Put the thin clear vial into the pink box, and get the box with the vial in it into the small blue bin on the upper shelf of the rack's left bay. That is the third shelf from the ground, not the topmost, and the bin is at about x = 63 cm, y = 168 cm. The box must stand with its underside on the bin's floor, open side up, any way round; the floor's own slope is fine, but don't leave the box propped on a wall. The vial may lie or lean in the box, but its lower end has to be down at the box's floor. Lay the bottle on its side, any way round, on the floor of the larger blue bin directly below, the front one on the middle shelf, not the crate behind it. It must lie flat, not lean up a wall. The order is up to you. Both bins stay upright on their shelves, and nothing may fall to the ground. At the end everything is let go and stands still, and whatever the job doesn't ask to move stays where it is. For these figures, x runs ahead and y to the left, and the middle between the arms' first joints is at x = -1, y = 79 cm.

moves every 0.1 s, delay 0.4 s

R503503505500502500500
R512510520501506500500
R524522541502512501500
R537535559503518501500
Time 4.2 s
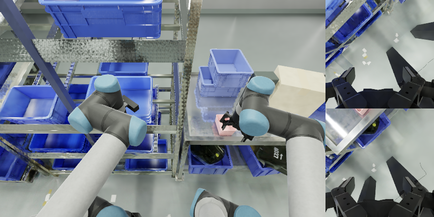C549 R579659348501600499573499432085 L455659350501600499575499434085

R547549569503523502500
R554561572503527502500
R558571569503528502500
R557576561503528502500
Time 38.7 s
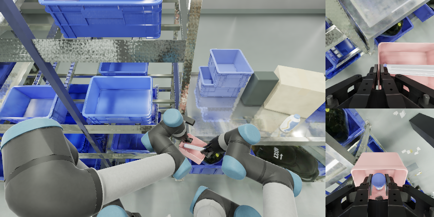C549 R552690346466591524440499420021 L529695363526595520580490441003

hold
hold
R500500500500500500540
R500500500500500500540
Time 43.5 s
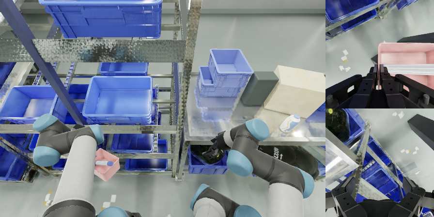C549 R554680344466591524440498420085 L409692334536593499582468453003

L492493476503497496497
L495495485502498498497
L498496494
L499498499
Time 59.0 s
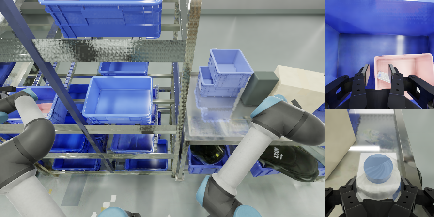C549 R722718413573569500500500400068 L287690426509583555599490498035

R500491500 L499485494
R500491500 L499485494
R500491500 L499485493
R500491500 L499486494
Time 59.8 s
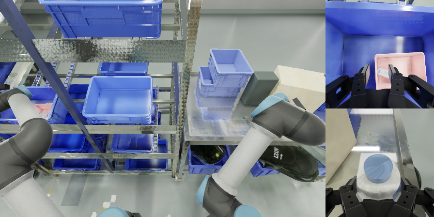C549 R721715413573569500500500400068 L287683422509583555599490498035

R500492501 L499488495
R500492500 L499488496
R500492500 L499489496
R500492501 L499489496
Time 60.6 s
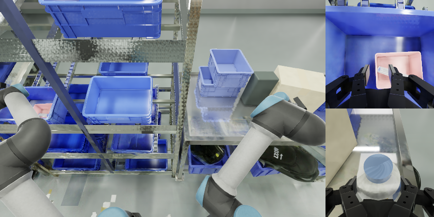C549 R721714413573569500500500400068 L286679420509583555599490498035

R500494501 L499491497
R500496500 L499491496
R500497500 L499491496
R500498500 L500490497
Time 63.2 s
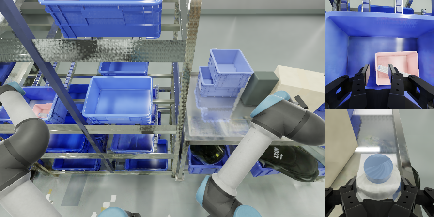C549 R720710414573569501501500400068 L286674418509583556600490498035

R379452516503485518490
R362450504503484521490
R349450490502484523490
R399469489501489515490
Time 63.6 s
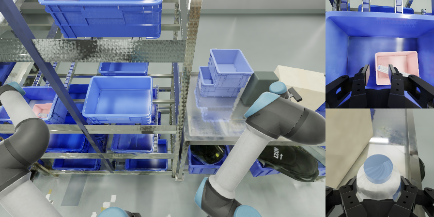C549 R694696423561578513514505401068 L286674418509583556600490498035

R395472477500489515490
R381472462499488518490
R394475465499490516490
R396478457498491517490
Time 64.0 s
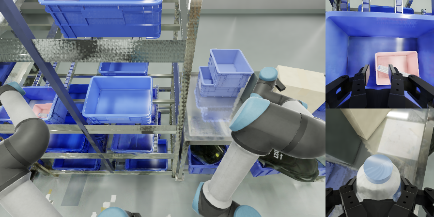C549 R645678423536590525530514406068 L286674418509583556600490498035

R388480442497491518490
R401482448498492516490
R409486442497492515490
R408489432496492517490
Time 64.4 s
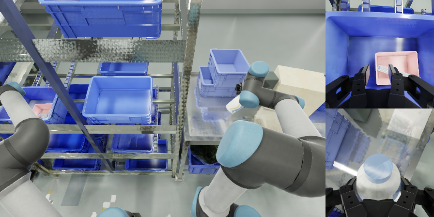C549 R612670413517595527538519410068 L286674418509583556600490498035

R418490439496493515490
R430493440496494513490
R433496436495494513490
R418494417494493516490
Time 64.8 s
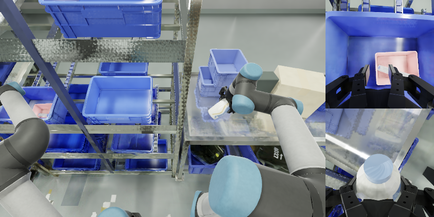C549 R572662389492597524543525414068 L286674418509583556600490498035

R436497431494494514490
R454500447495496510490
R473502466496497507490
R488503485498499503490
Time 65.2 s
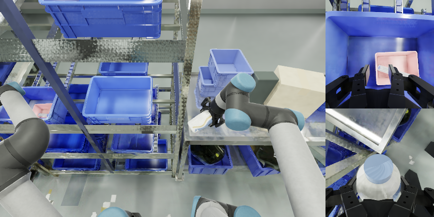C549 R546659366473595518545529416068 L286674418509583555600490498035

R497503496
R499503500
R499503499
R499503499
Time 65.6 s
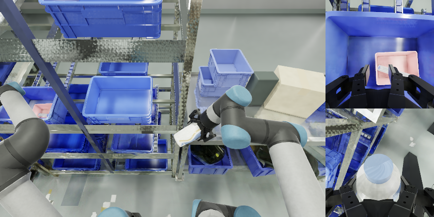C549 R534658351463592513546530416068 L286674418509583555600490498035

R500503500
R500502500
hold
hold
hold
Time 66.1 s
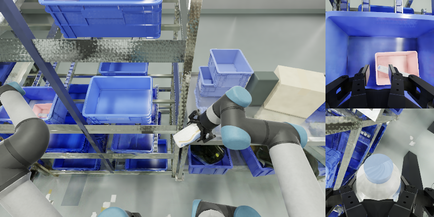C549 R534658351464592513546530416068 L286674418509583555600490498035

hold
L504498499
L517491496499502498500
L536480490499505496500
L557470483498507493500
L574463475497509491500
L588460467496510489500
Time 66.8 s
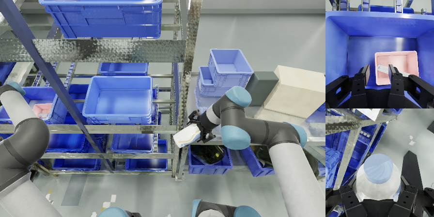C549 R533659351463592512546530416068 L287674417510583555599490498035

L599460459497511488500
L607463451497510488500
L609466446497510488500
L607472442497510488500
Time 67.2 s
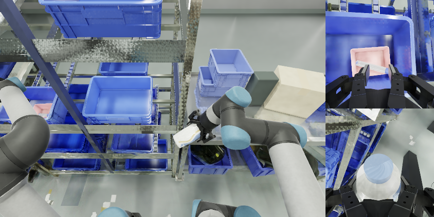C549 R533659351463592512546529416068 L311662408524583550597479488035

L600480442498509488500
L590488444498508489500
L575493451498506491500
L557495462498505494500
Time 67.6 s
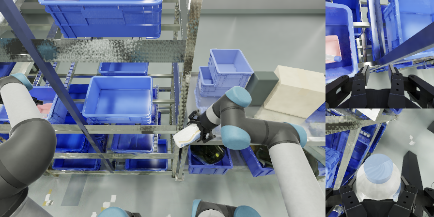C549 R533659351463592512546529416068 L350649388543580543590463478035

L535498477499503496500
L516500491
L504501499
hold
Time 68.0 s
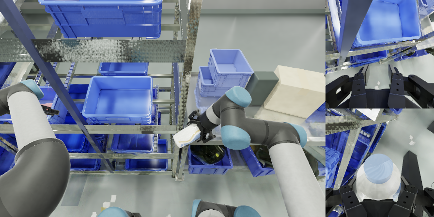C549 R534659351463592512546529416068 L378646369555575537583452472035

hold
hold
L505501504
L517501511501503501500
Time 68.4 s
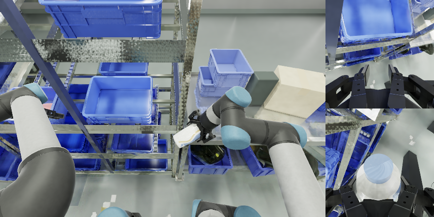C549 R534659351463592512546529416068 L382645366557574536582451471035

L537502522503507501500
L558502530506511502500
L578503534507514501500
L595503533509516501500
L610503527509518500500
L620502516510520499500
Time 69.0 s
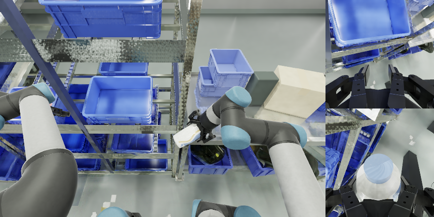C549 R534659351463592512546529416068 L393646373559574534580453463035

L626502503510522497500
L627502489511523495500
L624502474511523494500
L616502460510523494500
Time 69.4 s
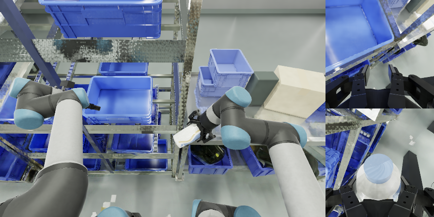C549 R534659351463592512546529416068 L430647382565570529570459442035

L603502451508522493500
L588502446506521493500
L572501446505518493500
L556501450504516494500
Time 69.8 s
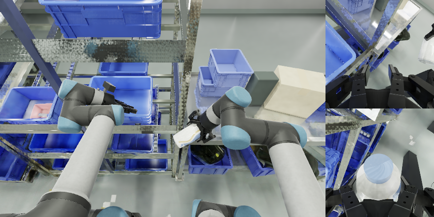C549 R534659351463592512546529416068 L475648374576562517547464419035

L539501460503512495500
L522501475502508497500
L509500489501503499500
L502500498
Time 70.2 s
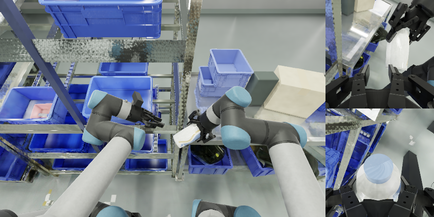C549 R534659351463592512546529416068 L503649355584555502523467408035

hold
hold
hold
L506503500500500500540
